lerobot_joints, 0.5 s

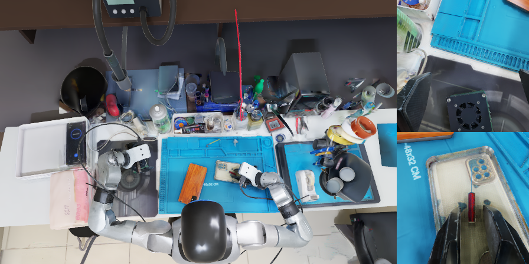R joints 3 -63 -1 -29 36 30 49, 225 -140 15, 32 71 -63, 90 -43 -2, 20. L joints -44 86 -19 -4 -34 30 -77, 288 198 104, 26 -57 -78, -96 -26 -12, 81. Camera 25 22 1068, 35 -2 -94, -5 -100 1
{"right_j1.pos": 3.2, "right_j2.pos": -62.8, "right_j3.pos": -1.3, "right_j4.pos": -28.9, "right_j5.pos": 36.1, "right_j6.pos": 30.4, "right_j7.pos": 49.4, "right_grip.pos": 24, "left_j1.pos": -44.5, "left_j2.pos": 86.5, "left_j3.pos": -19.5, "left_j4.pos": -4.4, "left_j5.pos": -33.6, "left_j6.pos": 30.4, "left_j7.pos": -77.4, "left_grip.pos": 98}

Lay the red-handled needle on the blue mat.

{"right_j1.pos": 3.2, "right_j2.pos": -62.7, "right_j3.pos": -1.2, "right_j4.pos": -28.9, "right_j5.pos": 36.0, "right_j6.pos": 30.4, "right_j7.pos": 49.3, "right_grip.pos": 0, "left_j1.pos": -44.5, "left_j2.pos": 86.5, "left_j3.pos": -19.5, "left_j4.pos": -4.4, "left_j5.pos": -33.6, "left_j6.pos": 30.4, "left_j7.pos": -77.4, "left_grip.pos": 100}
